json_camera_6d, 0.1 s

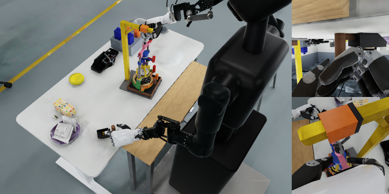R 9 -304 1253, -52 81 28, -67 -58 46, 25, tips -15 121 192, -16 173 200, -26 128 150, -48 134 143, -69 139 137. L -168 158 1265, -54 -50 67, -83 42 -35, 38, tips 58 126 193, 60 186 202, 60 135 146, 80 139 136, 101 145 128. Camera 1143, 0 -62 -78
{"right": {"position": [0.009, -0.304, 1.253], "rotation": [-0.532, -0.049, -0.845, -0.671, -0.584, 0.457], "gripper": 0.025, "thumb": [-0.015, 0.121, 0.192], "index": [-0.016, 0.173, 0.200], "middle": [-0.026, 0.128, 0.150], "ring": [-0.048, 0.134, 0.143], "little": [-0.069, 0.139, 0.137]}, "left": {"position": [-0.168, 0.158, 1.265], "rotation": [0.106, 0.753, 0.649, -0.833, 0.424, -0.355], "gripper": 0.038, "thumb": [0.058, 0.126, 0.193], "index": [0.060, 0.186, 0.202], "middle": [0.060, 0.135, 0.146], "ring": [0.080, 0.139, 0.136], "little": [0.101, 0.145, 0.128]}}

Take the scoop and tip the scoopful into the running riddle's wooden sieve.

{"right": {"position": [0.009, -0.304, 1.253], "rotation": [-0.531, -0.049, -0.846, -0.672, -0.584, 0.456], "gripper": 0.031, "thumb": [-0.015, 0.121, 0.192], "index": [-0.016, 0.173, 0.200], "middle": [-0.026, 0.128, 0.150], "ring": [-0.048, 0.134, 0.143], "little": [-0.069, 0.139, 0.137]}, "left": {"position": [-0.171, 0.158, 1.272], "rotation": [0.109, 0.747, 0.656, -0.829, 0.432, -0.354], "gripper": 0.000, "thumb": [0.057, 0.136, 0.191], "index": [0.060, 0.177, 0.200], "middle": [0.060, 0.135, 0.146], "ring": [0.080, 0.139, 0.136], "little": [0.101, 0.145, 0.128]}}
